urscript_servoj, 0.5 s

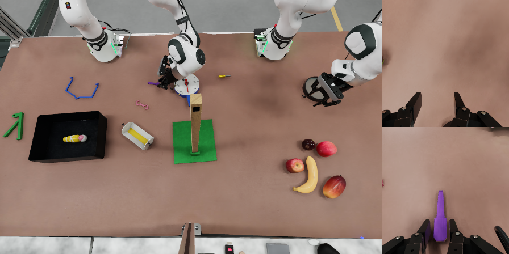R joints 108 49 -47 -112 20 105 149, 217 -174 20, -11 -67 -74, -99 16 -1, 32. L joints -13 -12 26 -150 -5 137 82, 410 593 166, 0 -17 -99, -90 -42 7, 51. Camera 819 26 939, -33 -2 -94, 0 100 -2
servoj([1.8898, 0.8565, -0.8138, -1.9518, 0.3481, 1.8400, 2.5928]) # right
rq_move(163) # right
servoj([-0.2223, -0.2126, 0.4527, -2.6115, -0.0923, 2.3874, 1.4290]) # left
rq_move(110) # left

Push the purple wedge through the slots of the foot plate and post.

servoj([1.9227, 0.8824, -0.8520, -1.9520, 0.3869, 1.8276, 2.5645]) # right
rq_move(162) # right
servoj([-0.1923, -0.1814, 0.6605, -2.7334, 0.1852, 2.5824, 2.1483]) # left
rq_move(111) # left
